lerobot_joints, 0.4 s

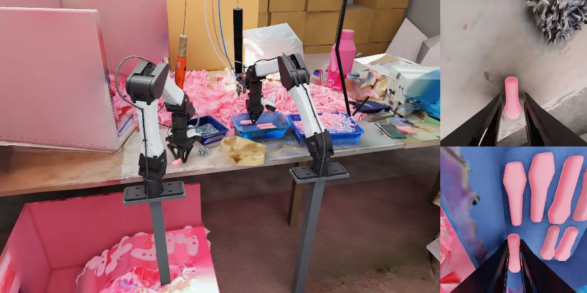R joints 17 131 108 -65 0 109, 430 -177 39, 3 1 -100, -100 3 -3, 19. L joints -30 90 45 -46 0 19, 198 196 13, -2 2 -100, -75 -66 0, 36. Camera -950 274 727, 85 -18 -50, -20 -98 0
{"right_j1.pos": 17.2, "right_j2.pos": 131.1, "right_j3.pos": 108.2, "right_j4.pos": -65.3, "right_j5.pos": 0.3, "right_j6.pos": 108.9, "right_grip.pos": 19, "left_j1.pos": -29.9, "left_j2.pos": 89.9, "left_j3.pos": 44.6, "left_j4.pos": -46.3, "left_j5.pos": -0.4, "left_j6.pos": 18.8, "left_grip.pos": 37}

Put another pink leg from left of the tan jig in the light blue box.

{"right_j1.pos": 17.6, "right_j2.pos": 134.1, "right_j3.pos": 108.8, "right_j4.pos": -65.2, "right_j5.pos": 0.4, "right_j6.pos": 108.7, "right_grip.pos": 0, "left_j1.pos": -29.9, "left_j2.pos": 90.4, "left_j3.pos": 45.6, "left_j4.pos": -46.5, "left_j5.pos": -0.2, "left_j6.pos": 18.3, "left_grip.pos": 37}
